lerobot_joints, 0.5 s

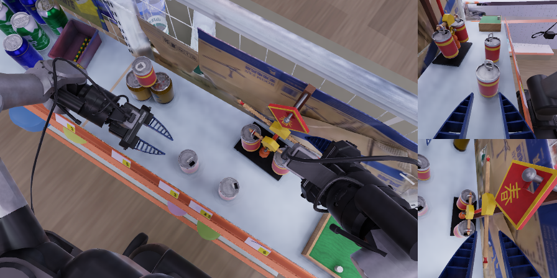R joints -86 -79 47 -117 -94 64 -118, 438 -80 250, 47 50 -73, 86 -7 50, 35. L joints 77 134 34 -91 25 -68 55, 324 216 81, 6 -93 -37, -100 -7 0, 39. Camera 201 4 843, 25 15 -96, 52 -85 0
{"right_j1.pos": -86.3, "right_j2.pos": -78.8, "right_j3.pos": 47.2, "right_j4.pos": -117.5, "right_j5.pos": -94.3, "right_j6.pos": 63.9, "right_j7.pos": -117.9, "right_grip.pos": 34, "left_j1.pos": 76.5, "left_j2.pos": 134.0, "left_j3.pos": 34.1, "left_j4.pos": -91.3, "left_j5.pos": 24.6, "left_j6.pos": -68.0, "left_j7.pos": 54.9, "left_grip.pos": 38}

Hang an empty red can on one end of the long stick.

{"right_j1.pos": -86.3, "right_j2.pos": -78.8, "right_j3.pos": 47.2, "right_j4.pos": -117.5, "right_j5.pos": -94.3, "right_j6.pos": 63.9, "right_j7.pos": -117.9, "right_grip.pos": 34, "left_j1.pos": 77.3, "left_j2.pos": 133.9, "left_j3.pos": 34.3, "left_j4.pos": -91.3, "left_j5.pos": 24.6, "left_j6.pos": -68.2, "left_j7.pos": 55.4, "left_grip.pos": 77}
